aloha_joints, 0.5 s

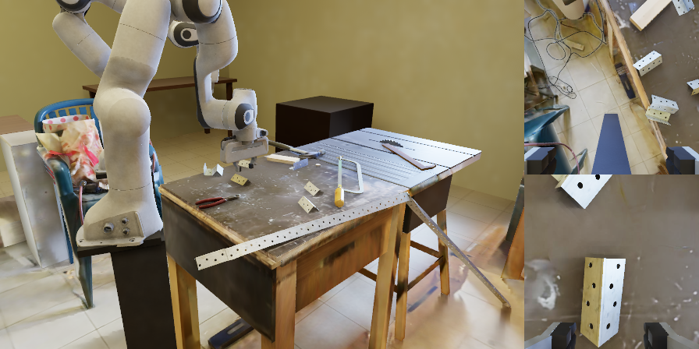R joints 12 22 18 -141 -21 160 -18, 392 -21 60, -1 -1 -100, 93 38 -2, 47. L joints 0 -37 1 -158 0 119 45, 330 282 309, -3 -1 -100, 1 -100 1, 78. Camera 42 -1251 521, 30 88 -36, 95 -32 0
[-0.001, -0.652, 0.014, -2.757, -0.003, 2.082, 0.788, 1.00, 0.206, 0.389, 0.322, -2.452, -0.367, 2.785, -0.321, 0.61]

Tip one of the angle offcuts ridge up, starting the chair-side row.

[-0.001, -0.652, 0.014, -2.757, -0.003, 2.082, 0.788, 1.00, 0.167, 0.328, 0.356, -2.526, -0.333, 2.818, -0.349, 0.62]
